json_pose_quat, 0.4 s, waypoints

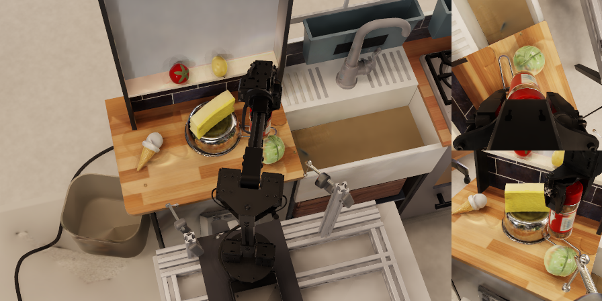R 257 -87 166, -4 -4 -100, -93 38 2, 46. Camera -360 126 1360, 42 -9 -90, -22 -98 0
{"arm": {"position": [0.257, -0.087, 0.166], "rotation": [0.025, 0.558, -0.830, 0.004], "gripper": 0.046}}

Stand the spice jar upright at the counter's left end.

{"arm": {"position": [0.241, -0.037, 0.159], "rotation": [0.026, 0.549, -0.836, -0.002], "gripper": 0.030}}
